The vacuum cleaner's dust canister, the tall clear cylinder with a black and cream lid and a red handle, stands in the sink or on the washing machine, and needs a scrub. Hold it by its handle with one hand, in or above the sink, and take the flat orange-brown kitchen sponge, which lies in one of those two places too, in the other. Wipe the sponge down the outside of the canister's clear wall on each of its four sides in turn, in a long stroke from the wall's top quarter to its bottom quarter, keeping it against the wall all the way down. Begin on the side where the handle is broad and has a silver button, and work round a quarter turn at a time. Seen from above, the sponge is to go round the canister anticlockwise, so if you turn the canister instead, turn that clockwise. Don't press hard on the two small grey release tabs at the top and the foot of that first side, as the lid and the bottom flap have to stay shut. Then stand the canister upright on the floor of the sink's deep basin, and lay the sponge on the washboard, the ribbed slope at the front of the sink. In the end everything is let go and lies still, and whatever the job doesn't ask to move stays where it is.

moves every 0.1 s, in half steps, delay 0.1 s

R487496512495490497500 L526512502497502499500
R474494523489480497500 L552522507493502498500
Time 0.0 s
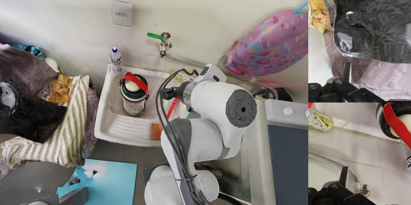C571 R538650313487587547403498477087e557606165 L361647269486586548404499474088e412608126

R461490535484470495500 L578532509491504497500
R455484543479464494500 L596536512490504495500
R454482548477462493500 L602538510489504493500
R455482550477462493500 L602538510487504493500
R455482550476462491500 L601538508487504493500
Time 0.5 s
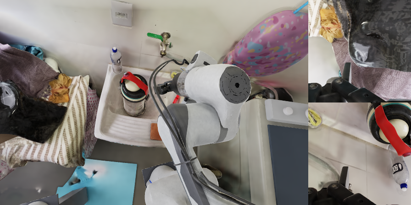C571 R531649319484591537408500460087e560597176 L374653271488589544403498477088e411607127

R454482548476462491500 L601538508487504493500
R454480548476462491500 L599538509487504493500
R454478548478462490500 L599538509487502493500
R454478548478462490500 L599538507487502493500
R454478548480462489500 L600538506487502493500
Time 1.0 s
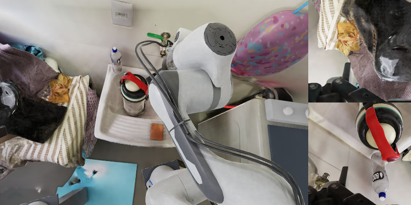C571 R523647326484596523419501441087e560587194 L391660273490592538402498480088e408605129

R454478548479462488500 L601538508487504493500
R454478548481464487500 L602536510487504493500
R454478548481464487500 L600534513487504493500
R455478550483464486500 L602532517487502493500
R457478549483462486500 L603530520487502493500
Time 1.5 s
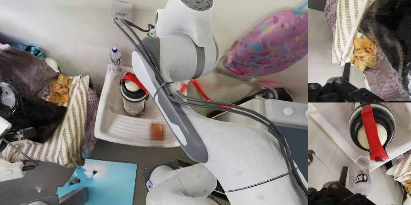C571 R515646334490599511434501425087e555582211 L407668274493595531401498483088e406600134

R457476549485462484500 L604530524487502493500
R459476548485464484500 L606530524489504493500
R459476548486464481500 L606530524489504493500
R472480538489474485500 L608530523489504493500
R486484528495482489500 L607530521487502493500
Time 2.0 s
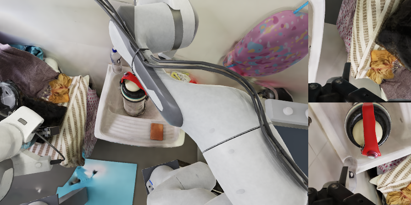C571 R507644341497600502451500413087e549580224 L423675276495597524401498486088e405593143

R498486515496490493500 L607530521487502493500
R506484506498494494500 L610532522487502493500
R508482500498496494500 L610532522487504493500
R508484500499496496500 L612532522487504493500
R506488500 L611532520487502493500
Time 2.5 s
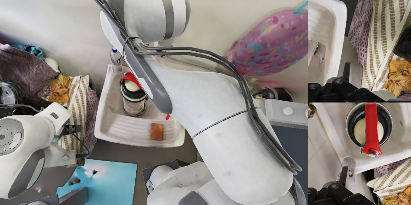C571 R506643343499600500453500412087e546580229 L439681278496598517401498490088e406586156

R503494501 L611532520487502493500
L611534520487502493500
L609534521487502493500
L608534523488502495500
L604532524488502495500
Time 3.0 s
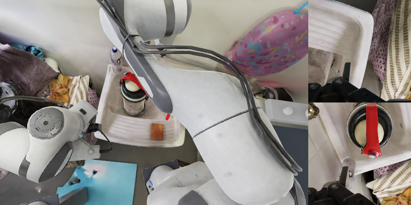C571 R507642343500600500454500411087e546580229 L457688279499600510400499492088e408582172

L601532527489504497500
L599532530489504497500
L599534530489504497500
L601534529489502497500
L603534529489502497500
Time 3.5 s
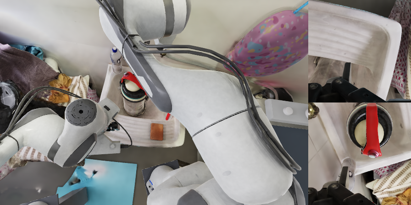C571 R507642343500600500454500411087e546580230 L473695281499600503400499496088e410581190

L603534529489502497500
L605534528489502497500
L604534526489502497500
L605536522487504498500
L605536520485504498500
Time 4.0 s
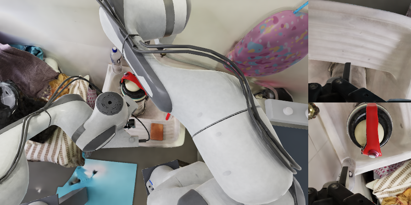C571 R507642343500600500454500411087e546580230 L489702284501600497400501498088e411585211

L604534518485504500500
L602534519486502502500
L599534522486502502500
L598534524486502502500
L596536525489502504500
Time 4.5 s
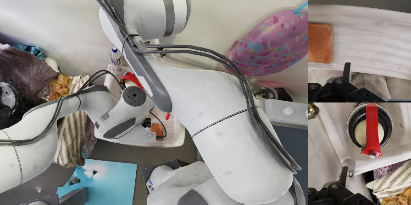C571 R507642343500600500454500411087e546580230 L506708285502599489400502501088e416594229

L594540527489502504500
L594544525489504504500
L592548526489504504500
L587552525489504505500
L584556526489502505500
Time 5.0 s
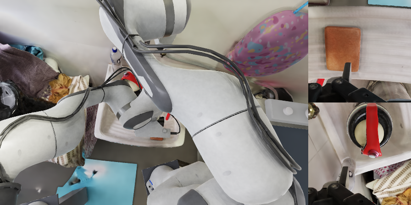C571 R507642343500600500454500411087e546580230 L522717287502598481400503505088e425608241

L577558526491502505500
L568552525493502504500
L558544524495502504500
L540526521
L532518522
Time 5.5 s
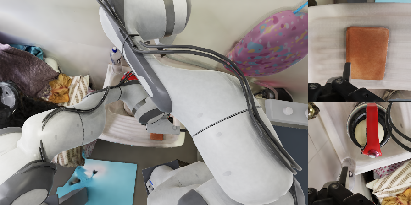C571 R507642343500600500454500411087e546580230 L533727288501597474400503506088e434621247

L525514521
L522510518504502505500
L522510516504502505500
L519510515504502505500
L519510515504502505500
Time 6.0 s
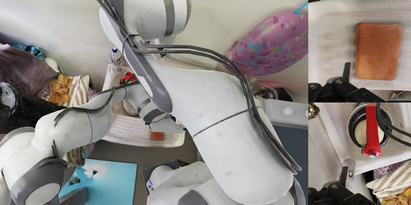C571 R507642343500600500454500411087e546580230 L537731289501596474400503506088e438627248

L517510514
L517508514
L510504513
L506500513
L504496513
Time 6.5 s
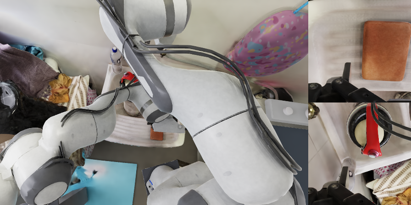C571 R507642343500600500454500411087e546580230 L539733289501596473400503506088e441631248

L502494512
L500494513504502505500
L500496508
L502498506
hold
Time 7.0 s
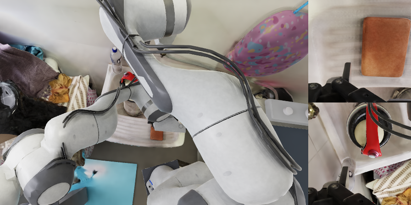C571 R507642343500600500454500411087e546580230 L539732291499597475400501507088e442632248

hold
hold
hold
hold
hold
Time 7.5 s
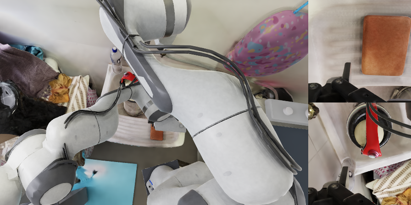C571 R507642343500600500454500411087e546580230 L539733291498597475400500507088e443633248

hold
L498526501499502498500
L497556503499504498500
L495582506499506498500
L500598508501508496500
L507604502500508494500
L511598496502506493500
L514570498502504493500
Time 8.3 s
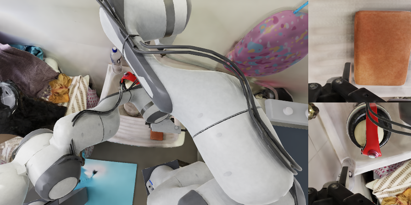C571 R507642343500600500454500411087e546580229 L537749290497596473400499509088e444639249

L514548498502504493500
L515534500505504494500
L514522504505504494500
L512516505505502494500
L512510505503502495460
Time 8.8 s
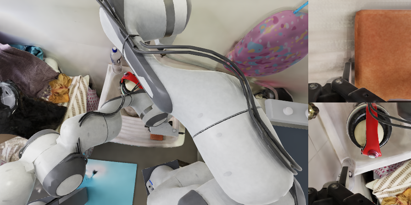C571 R507642343500600500454500411087e546580229 L537756289497596473400499510088e445643250

L510508505503502495460
L510506505503502495460
L510502505503502495460
L508506500503502495460
L508506498503502495460
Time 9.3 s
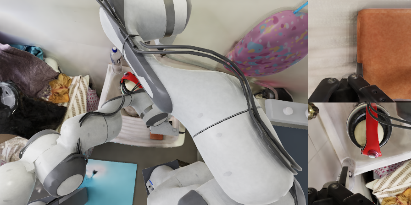C571 R507642343500600500454500411087e546580229 L537755290497596474400500509064e445644250

L508506498503502495460
L508506498503502495460
L508506498
L508506498
L505506496
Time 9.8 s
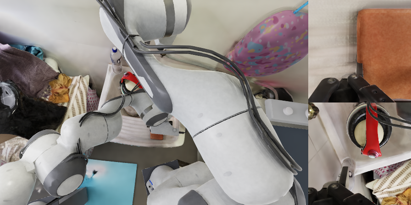C571 R507642343500600500454500411087e546580229 L538756290498597475400501509064e445644250

L501506496
L497490499
L497472503
L496454508
L495436512
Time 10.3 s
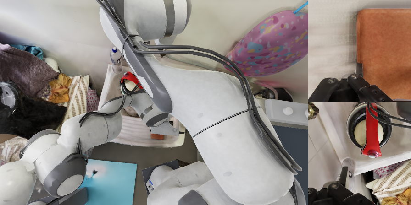C571 R507642343500600500454500411087e546580229 L539755291499597475401502510064e445643249

L495440510
L493450504
L489466497494500502490
L486476494492500502490
L487480492492500502490
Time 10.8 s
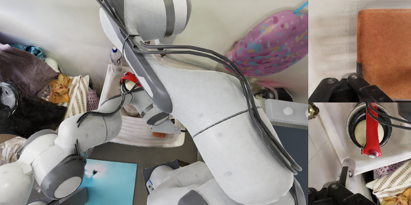C571 R507642343500600500454500411087e546580229 L540750293500597478401503510064e445641249

L487480492492500502490
L491480492494500502490
L496482493
L498486494
L501494496
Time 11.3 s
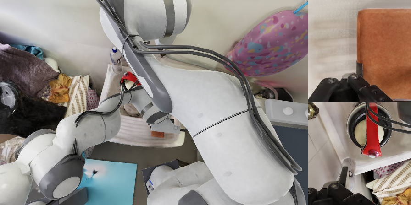C571 R507642343500600500454500411087e546580229 L538748292499597475401501511064e445640249

hold
L499504498
L499504498
L499504498
hold
hold
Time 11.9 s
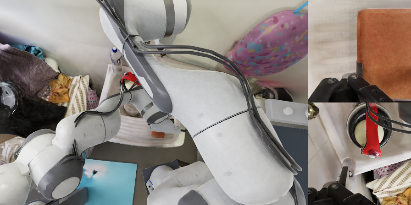C571 R507642343500600500454500411087e546580229 L538747292498597475401501511064e444638249

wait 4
L487474500
L474448498504502499490
L470442499
L446444496508504500490
L428454491513506500490
L411464484516508499490
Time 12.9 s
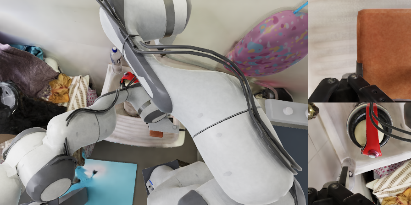C571 R507642343500600500454500411087e546580229 L534740292499597477401502512064e439630248

L402468480518510498490
R500526500 L395466480519510500490
R498550501 L393464481521510500490
R500572500 L394462483521512500490
R499584498 L396460482523512499490
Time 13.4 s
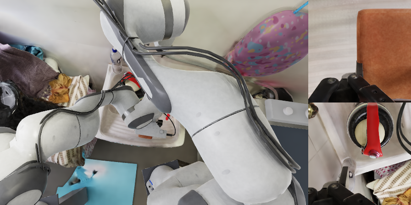C571 R506647343500600500454500411087e546580229 L517735289500599484401503517064e428613244

R501586497 L398460483523512499490
R502586499 L399458485525512499490
R503584501 L402458487525514499490
R503584503 L404456488525514499490
R504584505 L407456489525514499490
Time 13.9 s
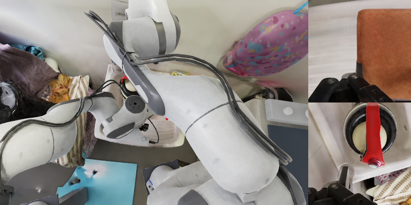C571 R506663342499600500454500411087e545580230 L500730287501600494403502523064e418599234

R504584505 L409454489525512499490
R504584505499502498500 L410454488524512497490
R504584505 L414452487524512497490
R506560506 L441460491518508497490
R506554506 L449460491518508497490
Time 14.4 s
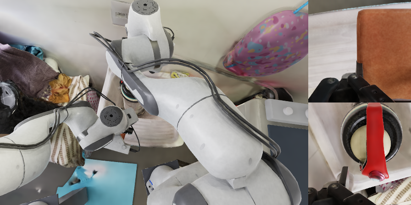C571 R505678342500600500454500411087e544580232 L482725285502600505404500528064e412589221

R507546508 L460462493515508495490
R505544509 L465464494515508495490
R506536506 L474468498513506496490
R504534507 L490472501510506497490
R505530509 L505476503507504496490
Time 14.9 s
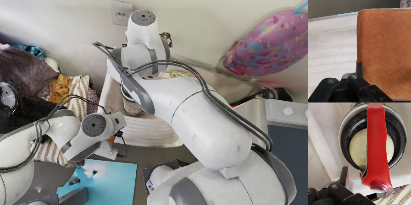C571 R505685342500600501454501411087e543580235 L473722283502599511405499531064e410584211

R505528509 L516480505505504496490
R505526509 L521482508505504496490
R505526509 L523484507505504496490
R506524506 L523484507505502494490
R506524506 L519486507
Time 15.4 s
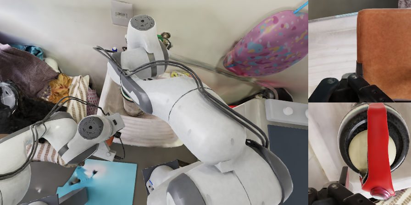C571 R505690342500600501454501411087e542580236 L474721283504599512405499532064e410584208

R506520506 L513490507
R505514509 L508494506
R505508509 L506498505
R505506509 L503500503
R507504508 L503500503
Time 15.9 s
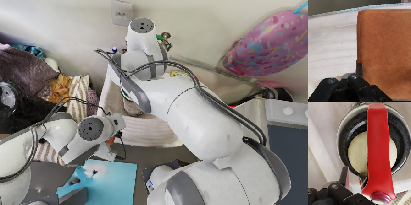C571 R505692342500600501453501412087e541581237 L475719283505599514405500532064e410583208

R507504508
R507504508
R504502507
R502500506
R500498506
R497496505
R499498503
